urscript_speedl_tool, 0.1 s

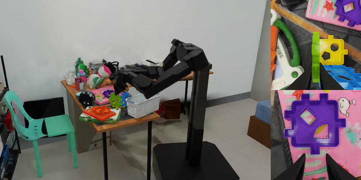R -156 751 2028, -53 84 -10, -48 -20 85, 39. L -145 687 1799, -35 91 22, 55 0 84, 13. Camera 809, 0 34 94, 100 0 0

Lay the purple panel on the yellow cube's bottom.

speedl(in_tool([-0.005, -0.004, 0.028, 0.00, 0.00, 0.00]), a=5) # right
rq_move(156) # right
speedl(in_tool([0.000, 0.000, 0.000, 0.00, 0.00, 0.00]), a=5) # left
rq_move(239) # left
